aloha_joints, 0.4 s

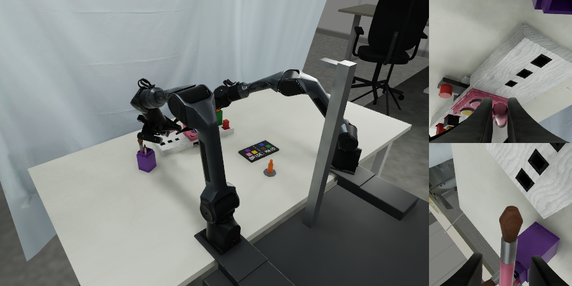R joints 10 134 -104 64 26 44, 453 160 117, 38 75 -54, -67 -18 -72, 33. L joints 1 106 -76 -35 53 -97, 420 223 135, 34 -43 -84, 84 54 6, 10. Camera -481 634 722, 69 -48 -54, -58 -82 0
[0.025, 1.842, -1.332, -0.615, 0.932, -1.700, 0.10, 0.173, 2.347, -1.814, 1.122, 0.450, 0.771, 0.33]

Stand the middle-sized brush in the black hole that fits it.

[0.024, 1.842, -1.332, -0.615, 0.932, -1.700, 0.00, 0.192, 2.387, -1.877, 1.072, 0.459, 0.819, 0.32]
